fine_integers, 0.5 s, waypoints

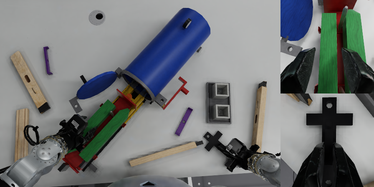R 123 -256 23, 33 37 -87, 72 -69 -2, 10. L 208 150 130, 50 -46 -73, -68 -73 0, 38. Camera 123 12 839, 23 -1 -97, -4 -100 0
12313,-25578,2258,-26135,-11140,-6868,993,20757,15005,13026,25118,-9853,9942,3777

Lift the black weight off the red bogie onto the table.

12585,-25561,2087,-26032,-11151,-7184,0,20751,15005,13026,25137,-9839,9939,3863
